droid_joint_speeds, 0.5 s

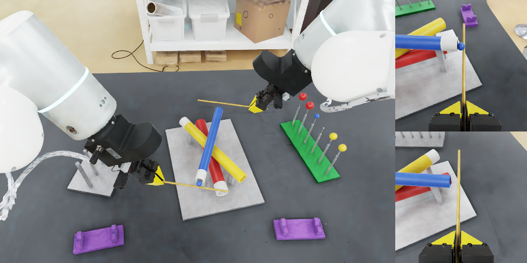R joints 24 -45 -12 100 -13 54 -53, 690 -130 99, 10 50 -86, 98 -21 0, 3. L joints 12 -34 -9 113 32 45 77, 492 108 87, -10 -49 -86, -98 20 0, 4. Camera 183 23 592, 66 -1 -75, -2 -100 -1

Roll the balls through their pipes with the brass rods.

[-0.02, -0.02, -0.01, 0.02, 0.00, 0.04, -0.01, 1.00, 0.00, 0.00, 0.00, 0.00, 0.00, 0.00, 0.00, 1.00]
